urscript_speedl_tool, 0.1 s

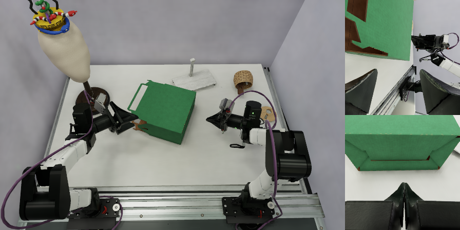R 168 847 507, -90 20 40, 39 -8 92, 0. L -159 782 461, 75 28 60, 38 -93 -5, 70. Camera 952, 1 85 53, 100 -1 0

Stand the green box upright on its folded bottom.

speedl(in_tool([0.000, 0.000, 0.000, 0.00, 0.00, 0.00]), a=5) # right
rq_move(255) # right
speedl(in_tool([-0.003, -0.071, 0.042, 0.05, -0.04, -0.03]), a=5) # left
rq_move(71) # left
